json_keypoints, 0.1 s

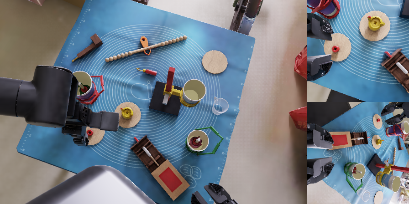R 199 -127 129, 38 55 -75, 83 -56 0, 21. L 219 271 59, 1 0 -100, -94 -35 -1, 36. Camera 165 10 941, 25 12 -96, 43 -90 0
{"right": {"points": [153.6, -193.2, 218.2, 181.7, -115.6, 128.8, 215.7, -138.7, 128.8]}, "left": {"points": [217.5, 271.1, 178.6, 192.4, 261.7, 58.3, 245.1, 281.3, 58.9]}}

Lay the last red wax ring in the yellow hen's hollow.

{"right": {"points": [153.5, -193.1, 218.3, 181.3, -115.2, 128.8, 216.2, -139.1, 128.9]}, "left": {"points": [216.2, 271.5, 155.2, 190.4, 262.1, 35.1, 242.7, 281.5, 35.3]}}
